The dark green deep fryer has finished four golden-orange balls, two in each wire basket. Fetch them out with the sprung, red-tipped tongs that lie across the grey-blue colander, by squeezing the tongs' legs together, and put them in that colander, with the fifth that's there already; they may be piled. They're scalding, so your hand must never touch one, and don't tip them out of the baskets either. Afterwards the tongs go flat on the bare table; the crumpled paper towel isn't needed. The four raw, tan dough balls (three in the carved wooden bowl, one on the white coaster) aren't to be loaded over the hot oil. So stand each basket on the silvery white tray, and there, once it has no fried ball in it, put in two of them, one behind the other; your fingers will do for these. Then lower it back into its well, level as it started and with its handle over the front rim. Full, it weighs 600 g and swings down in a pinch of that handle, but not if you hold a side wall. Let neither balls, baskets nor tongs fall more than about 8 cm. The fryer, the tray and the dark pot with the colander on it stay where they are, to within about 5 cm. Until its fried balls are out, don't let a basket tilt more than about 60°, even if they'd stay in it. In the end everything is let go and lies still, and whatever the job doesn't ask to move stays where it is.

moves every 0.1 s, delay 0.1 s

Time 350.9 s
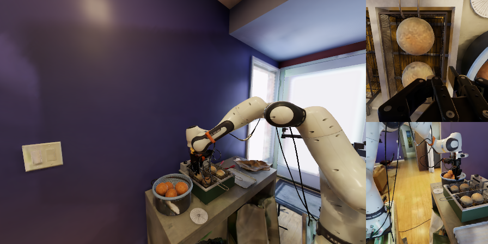C507 R525621453512599509420515442021e607509383

R509471503499500501540
R517457506498500502540
R537447514497500504540
R555442519496500506536
R565446521496500507527
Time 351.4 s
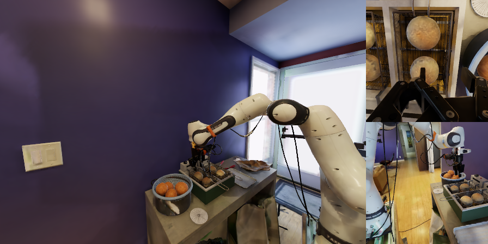C507 R528611457510599506419512442064e612506382

R569454518495500507518
R562465511496500506509
R552474505497499505500
R537484499498499504500
R526490495
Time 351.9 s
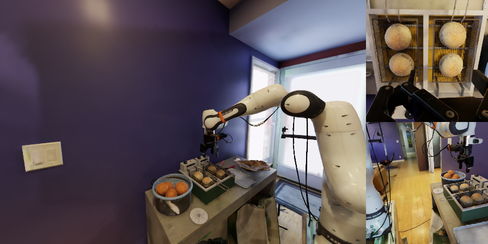C507 R549595467502600501419502442087e625499380

R516496492
R511499491
R508500492
R508500493
R507499493
